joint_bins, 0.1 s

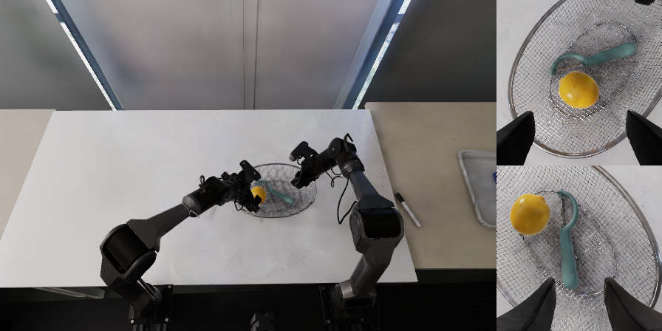R joints 7 108 -79 29 65 -59, 372 -174 133, 5 42 -91, 78 -58 -22, 42. L joints -46 97 -67 -6 30 6, 313 -7 149, 37 -39 -84, -75 -67 -2, 80. Camera -85 5 1027, 49 -1 -87, 0 -100 1

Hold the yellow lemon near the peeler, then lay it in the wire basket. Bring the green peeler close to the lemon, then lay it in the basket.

128 129 127 127 128 129 107 128 128 129 129 127 128 204
